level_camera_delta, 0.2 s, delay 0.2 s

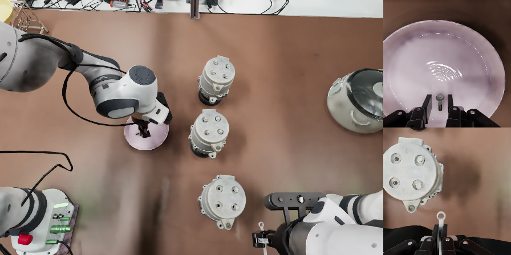R 192 587 -54, -13 99 1, 99 13 0, 7. L -190 812 311, -19 98 -8, 36 -1 -93, 27. Camera 838, 2 93 37, 100 -2 0

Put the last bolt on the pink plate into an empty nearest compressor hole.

R500500500500500500493 L504506499500502501499
